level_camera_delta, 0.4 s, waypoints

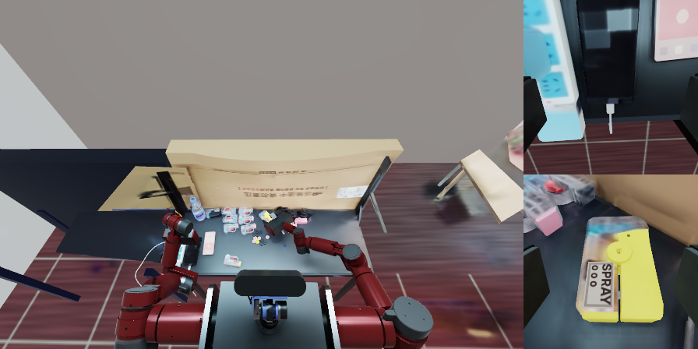R 27 1187 671, -51 59 63, 78 0 63, 69. L -414 1117 474, 1 100 0, 100 -1 -4, 78. Camera 1241, -1 76 65, 100 2 0

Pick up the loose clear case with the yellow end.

R507483497500500500484
